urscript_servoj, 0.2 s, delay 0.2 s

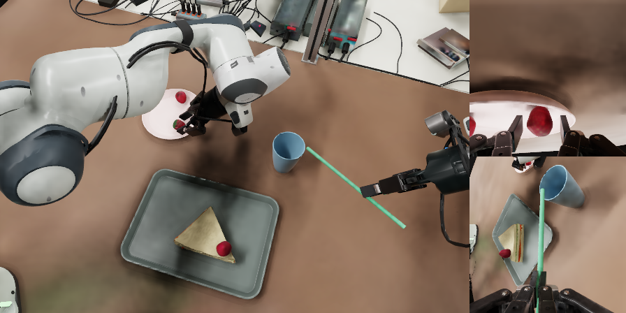R joints 19 9 1 -126 56 122 -57, 452 -194 198, -22 66 -72, 54 -53 -66, 4. L joints -32 72 -8 -45 33 74 34, 568 289 31, -27 69 -67, -95 -30 8, 48. Camera 159 -18 754, 44 16 -88, 34 -94 0
servoj([0.3270, 0.1600, 0.0234, -2.2011, 0.9823, 2.1368, -0.9915]) # right
rq_move(242) # right
servoj([-0.5535, 1.2508, -0.1345, -0.7854, 0.5706, 1.2952, 0.6020]) # left
rq_move(115) # left

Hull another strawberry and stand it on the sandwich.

rq_move(255) # right
servoj([-0.5274, 1.1972, -0.1427, -0.8934, 0.5717, 1.3567, 0.5894]) # left
